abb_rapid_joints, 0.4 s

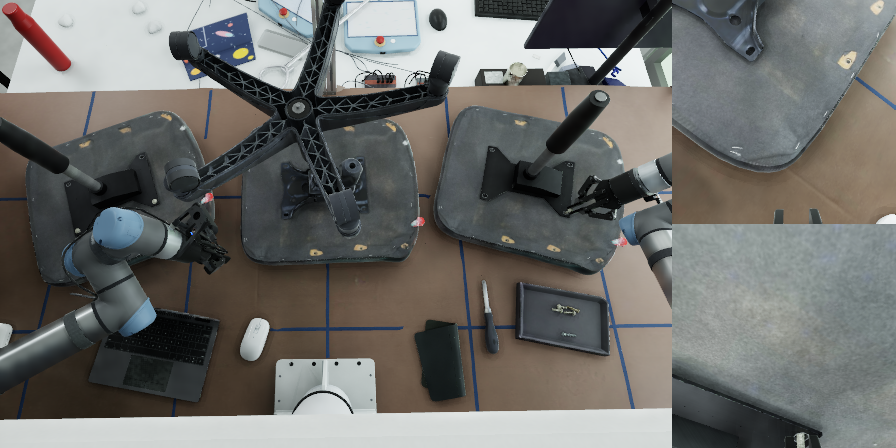R joints 80 -81 59 -49 166 -263, 506 -701 94, -10 53 -84, -97 -24 -4, 13. L joints -38 -96 -113 -126 -122 -22, 375 257 157, 4 -40 -92, -81 -55 21, 21. Camera 124 -29 1131, 32 0 -95, -2 -100 0
T_ROB_R: MoveAbsJ [79.9,-81.4,59.4,-48.5,166.0,-262.9], vmax, fine, tool0;
T_ROB_R: g_MoveTo 13.3;
T_ROB_L: MoveAbsJ [-38.3,-96.4,-113.2,-126.5,-121.7,-21.9], vmax, fine, tool0;
T_ROB_L: g_MoveTo 21.0;

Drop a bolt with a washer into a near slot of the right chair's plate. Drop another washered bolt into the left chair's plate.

T_ROB_R: MoveAbsJ [79.9,-81.4,59.5,-48.5,166.0,-262.8], vmax, fine, tool0;
T_ROB_R: g_MoveTo 28.3;
T_ROB_L: g_MoveTo 20.8;
